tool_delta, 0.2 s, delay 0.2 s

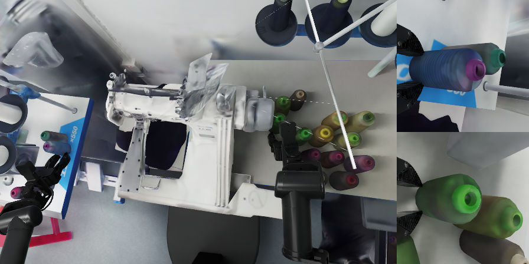R 140 1023 186, -5 83 56, 99 0 10, 36. L -818 1028 121, -9 66 75, 99 -1 13, 39. Camera 1051, -17 97 20, 98 17 0

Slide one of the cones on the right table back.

R512498506500501500499 L507500508500500500499
